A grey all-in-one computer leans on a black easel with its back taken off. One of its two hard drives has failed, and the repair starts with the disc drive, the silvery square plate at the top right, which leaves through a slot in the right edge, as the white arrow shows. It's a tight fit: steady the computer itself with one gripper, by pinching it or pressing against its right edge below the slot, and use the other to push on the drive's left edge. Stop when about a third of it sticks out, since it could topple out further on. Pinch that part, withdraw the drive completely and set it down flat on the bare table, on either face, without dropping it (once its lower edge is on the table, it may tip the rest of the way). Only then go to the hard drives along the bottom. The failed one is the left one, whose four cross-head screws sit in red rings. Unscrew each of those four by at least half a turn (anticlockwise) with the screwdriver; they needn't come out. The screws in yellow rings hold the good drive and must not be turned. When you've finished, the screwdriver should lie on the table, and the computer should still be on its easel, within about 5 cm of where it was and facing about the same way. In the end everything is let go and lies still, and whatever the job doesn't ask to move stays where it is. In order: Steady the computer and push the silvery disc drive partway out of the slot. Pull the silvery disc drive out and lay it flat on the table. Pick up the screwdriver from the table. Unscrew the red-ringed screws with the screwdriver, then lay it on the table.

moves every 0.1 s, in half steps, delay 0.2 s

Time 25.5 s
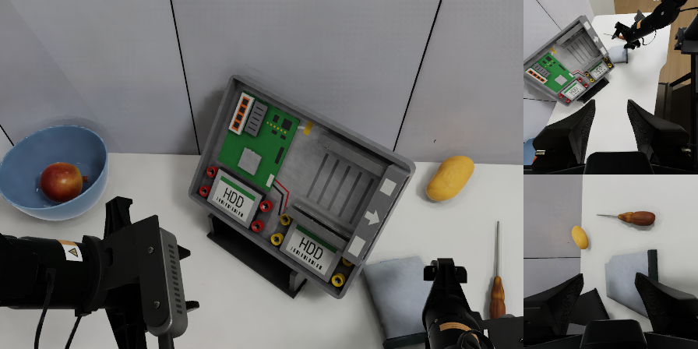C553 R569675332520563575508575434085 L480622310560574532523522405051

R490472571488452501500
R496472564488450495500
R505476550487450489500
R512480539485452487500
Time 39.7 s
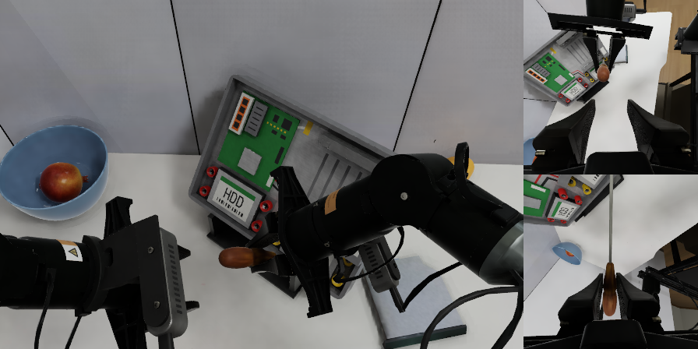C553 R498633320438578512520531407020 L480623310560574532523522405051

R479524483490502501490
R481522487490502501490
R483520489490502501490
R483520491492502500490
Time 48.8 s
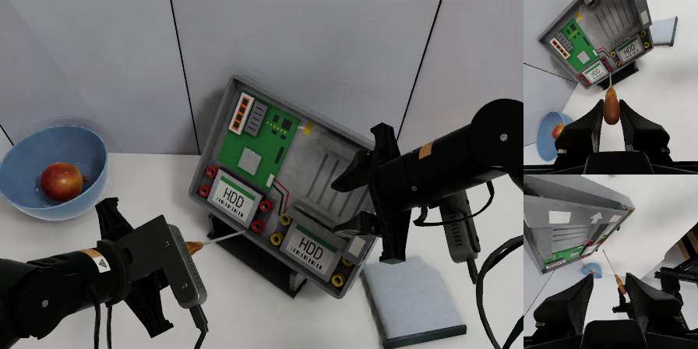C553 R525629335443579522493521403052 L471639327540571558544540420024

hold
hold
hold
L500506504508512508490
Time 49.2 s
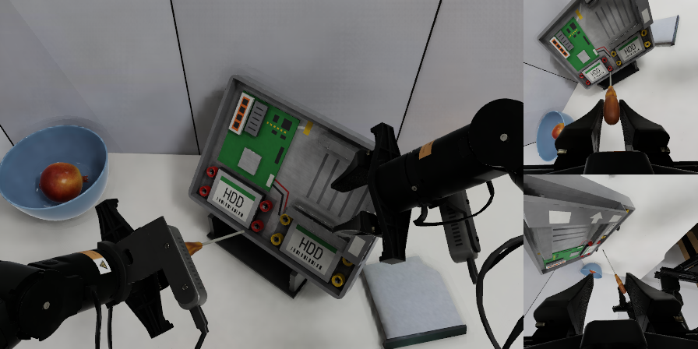C553 R525629335443579522493521403052 L471639328540571558544541420024

L503512510515522515490
L501516512521530519490
L501514512523530519490
L498506508532540528490
L498500506538548540490
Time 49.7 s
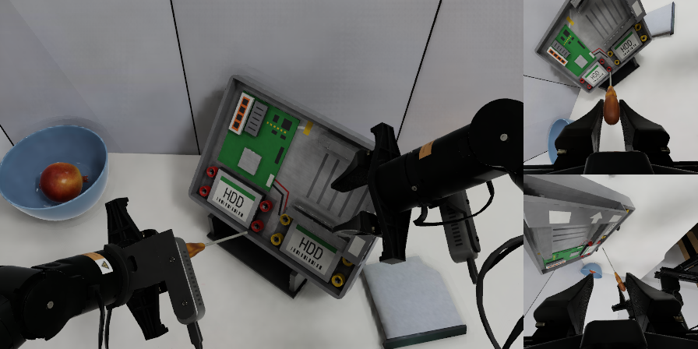C553 R525629335443579522493521403052 L471641329542570558529551419024

L502502508528534531490
L507504510515518515490
L506504506504504504490
L508506506
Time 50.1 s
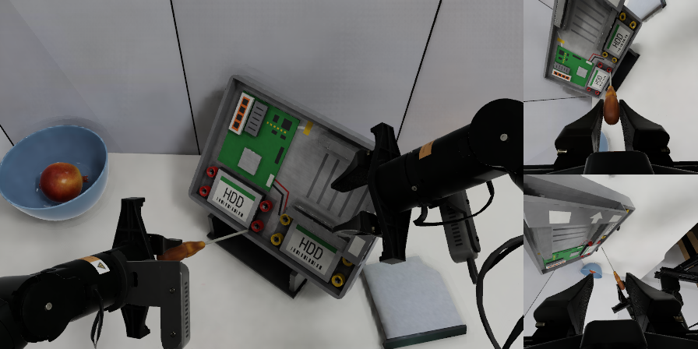C553 R525629335443579522493521403052 L472642330543567560500567426024

L510508507
L508506508
L506504506
L508500506
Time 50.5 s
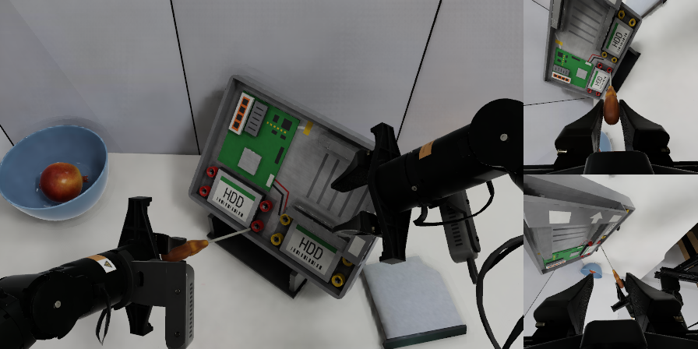C553 R525629335443579522493521403052 L473644331543567560498568426024

L506498506
L506496504
L504494502
L504494502
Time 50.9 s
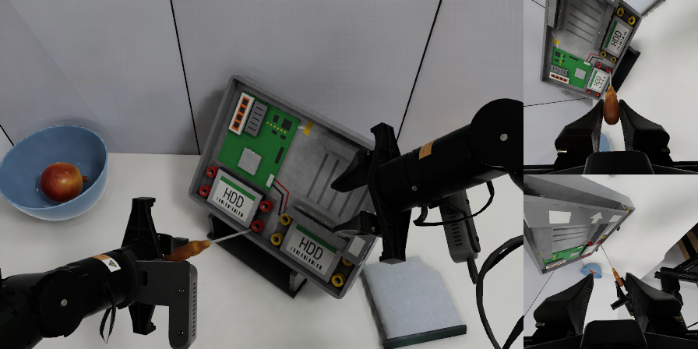C553 R525629335443579522493521403052 L473645332543568560497567426024

L504494502
L504494502
L504494502
L504494502
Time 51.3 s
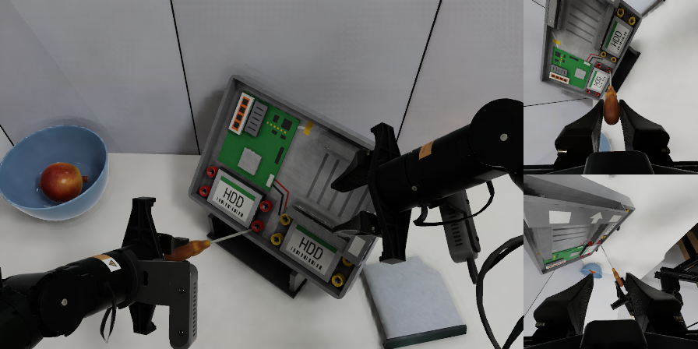C553 R525629335443579522493521403052 L473644332543567560498567426024

L502494502
L502496502
hold
hold
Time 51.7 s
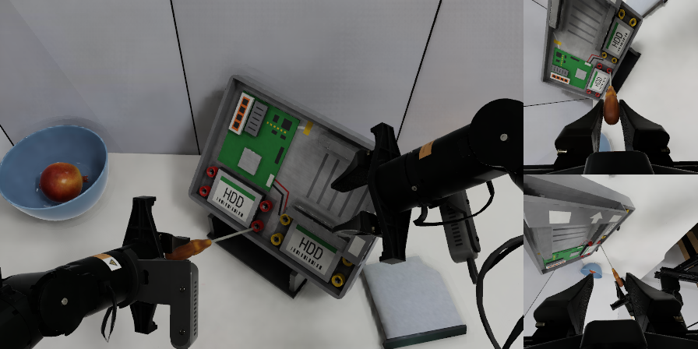C553 R525629335443579522493521403052 L473644332543567560498568426024

hold
hold
L502502500
L504502502
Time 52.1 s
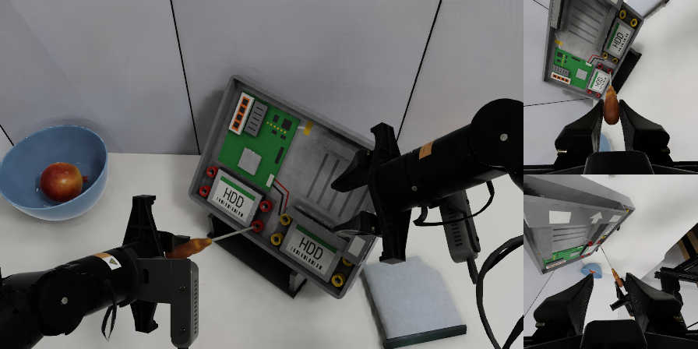C553 R525629335443579522493521403052 L474644332543567560499568426024

L506504504
L504504506
L502504506
L502504506
L502502508
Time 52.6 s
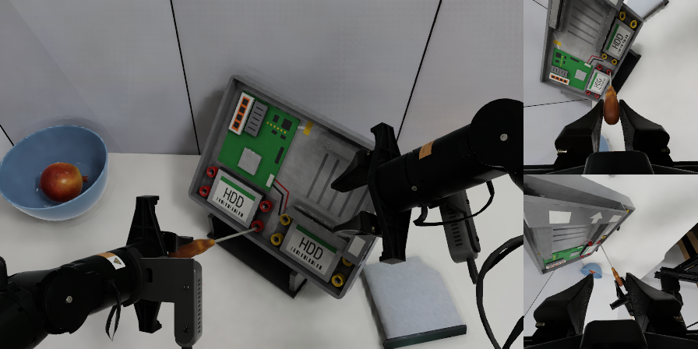C553 R525629335443579522493521403052 L475645332544567560499567425024

L504502508
L504504508
L504506508
L502506506
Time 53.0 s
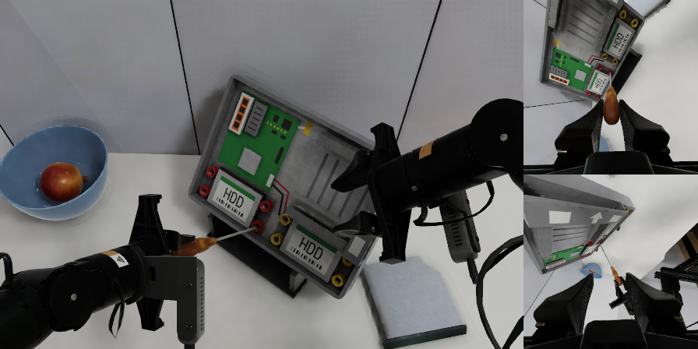C553 R525629335443579522493521403052 L475645333543567560499567426024

L500504502
hold
hold
L500502500478472473490
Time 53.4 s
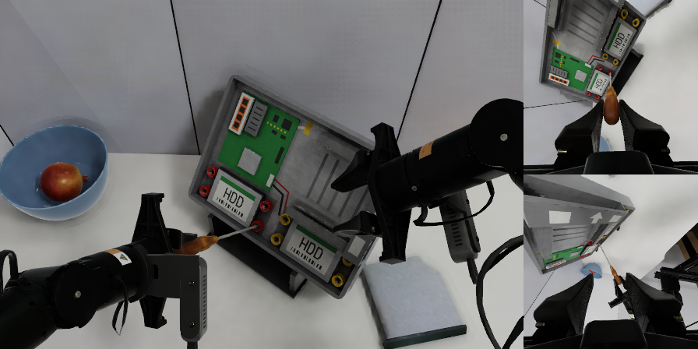C553 R525629335443579522493521403052 L476645334544567560499567426024

L500502500455444444490
L500502500438420423490
L502502500431412416490
L502502500429410414490
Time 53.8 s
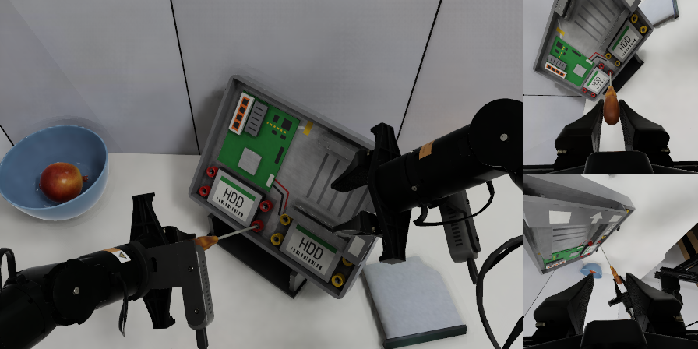C553 R525629335443579522493521403052 L475646334544568559531550419024

L502500500429410414490
L502500500429410414490
L502500500429410414490
L502500502429410414490
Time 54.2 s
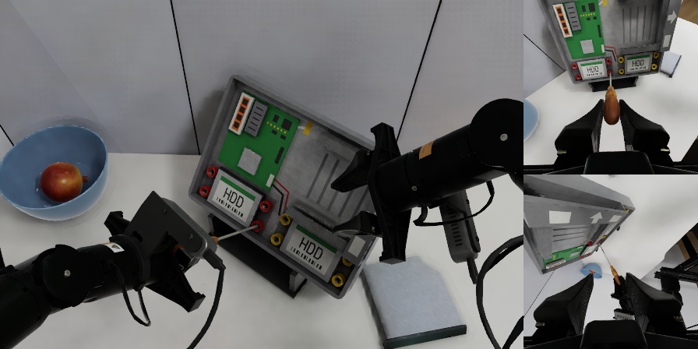C553 R525629335443579522493521403052 L474647333546569556581494441024

L502500502429410414490
L502500500427410414490
L504502496427410414490
L504502496427412414490
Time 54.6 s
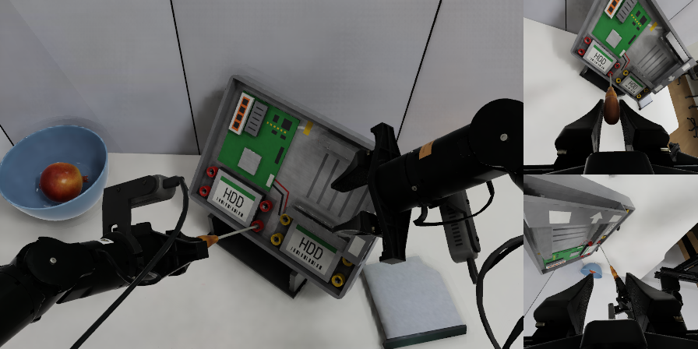C553 R525629335443579522493521403052 L474648333549568555584446491024

L504502496427412412490
L506502496429412412490
L506500496429412412490
L506498496429412414490
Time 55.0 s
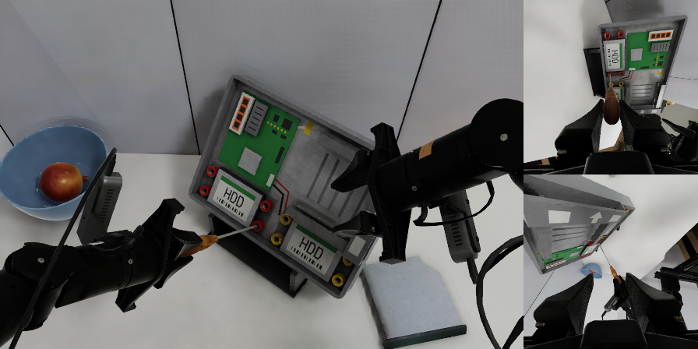C553 R525629335443579522493521403052 L475648332552565556531425559024

L506498496429412414490
L506496498453440441490
L504496498476470469490
L497490490500500498490
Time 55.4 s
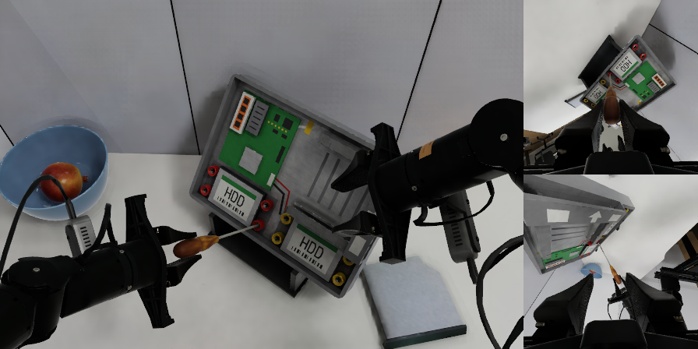C553 R525629335443579522493521403052 L477648331553562558466453582024

L491486480515516515490
L486468473521524523490
L482456469526528529490
L497450484526530529490
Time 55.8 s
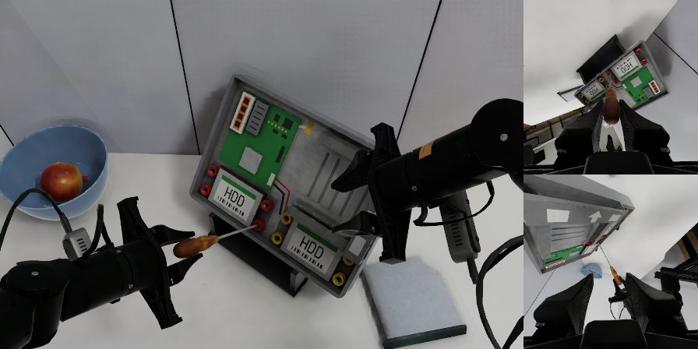C553 R525629335443579522493521403052 L476645330552562559469450580024

L512446501526530529490
L517456509526530529490
L516468503526530529490
L510486495539550550490
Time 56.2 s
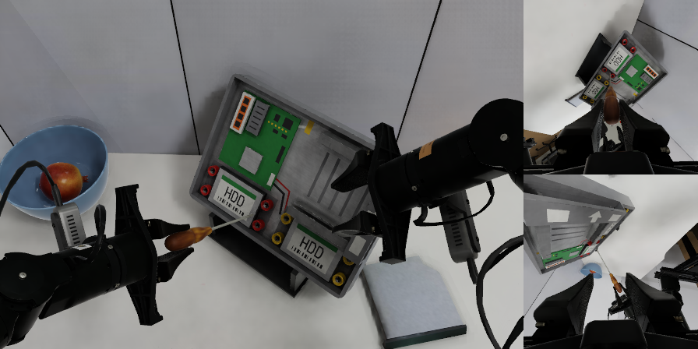C553 R525629335443579522493521403052 L476637331551561560489435575024

L506498494552570569490
L504502492563584585490
L502504492565588591490
L500506494567588592490
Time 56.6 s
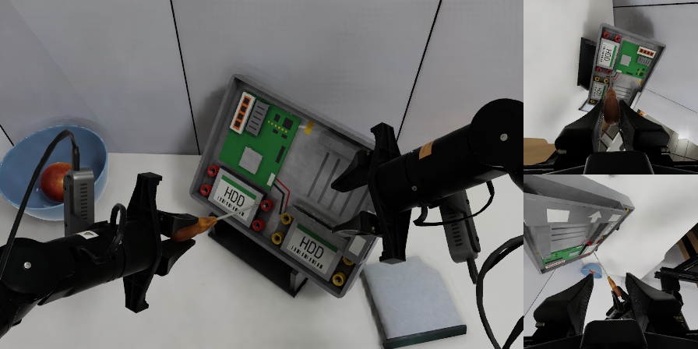C553 R525629335443579522493521403052 L477636331552562559533422553024

L500506494567590592490
L498506494567590592490
L498504494567590592490
L498504494567588592490
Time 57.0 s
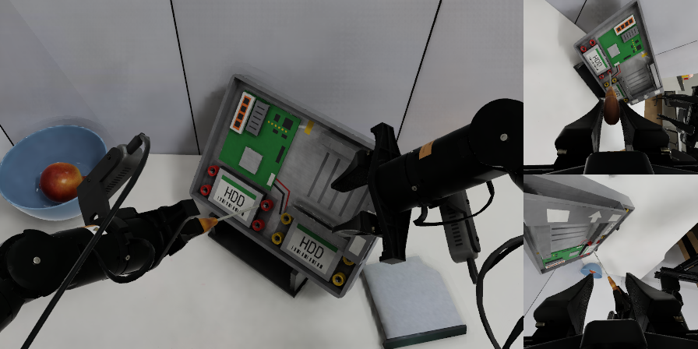C553 R525629335443579522493521403052 L476636332549565558581442497024

L498504496567588592490
L496504498569588590490
L494500502571588590490
L494496504571588590490
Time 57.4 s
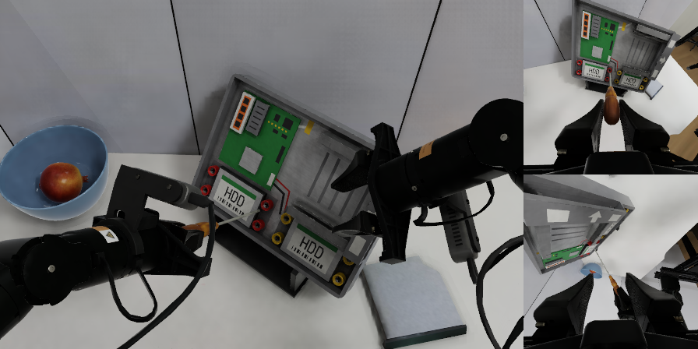C553 R525629335443579522493521403052 L476636332546568558581496441024

L494496502571586590490
L494498500571586590490
L494498500571586588490
L494498498571586588490
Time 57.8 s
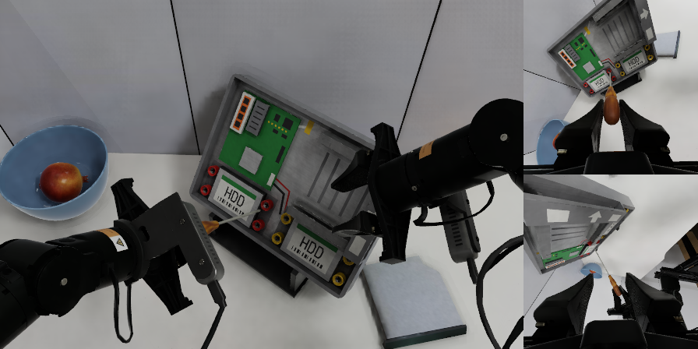C553 R525629335443579522493521403052 L477635333543567561530553421024

L494496498571586588490
L496500504549558561490
L500502508528530533490
L500502506513510511490
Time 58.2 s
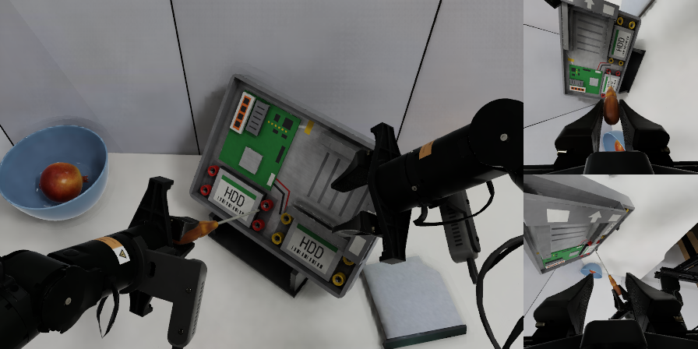C553 R525629335443579522493521403052 L477634333544564563467577445024

L502508506504504504490
L504514508
L502516506
L502512506
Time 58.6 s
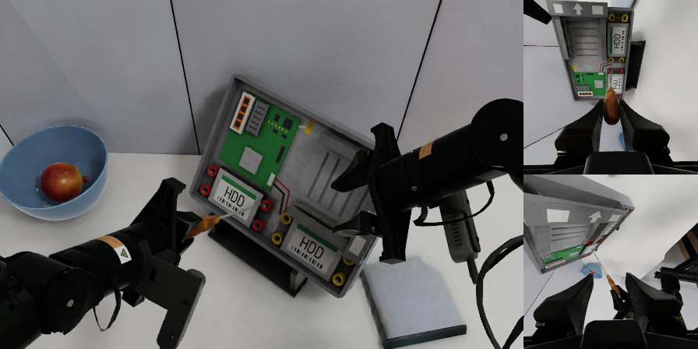C553 R525629335443579522493521403052 L478634334544563564461578451024

L502508504
L500506502
L500504502
hold
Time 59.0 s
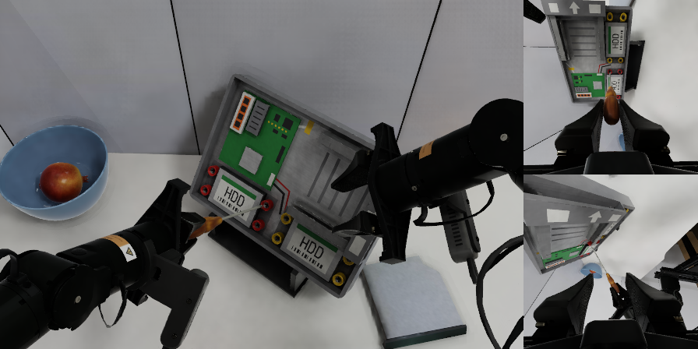C553 R525629335443579522493521403052 L479635335544563564461578451024

hold
hold
hold
hold
L500504498
